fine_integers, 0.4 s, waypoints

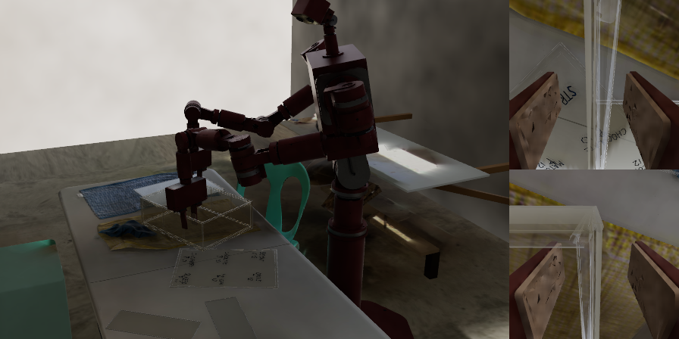R 557 -223 92, 0 0 -100, -66 -75 0, 36. L 541 115 90, -6 5 -100, -65 -76 0, 36. Base. Head 22 60. Camera 305 1953 951, 1 -94 -34, -100 -1 0
55748,-22271,9225,29399,-10994,17,3601,54144,11467,8963,-29224,10827,1089,3556,0,0,0,3920,10494

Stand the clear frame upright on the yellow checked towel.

55748,-22271,9225,29410,-11081,-43,0,53870,11409,8649,-29167,10961,1168,0,-12,8,2,3877,10464
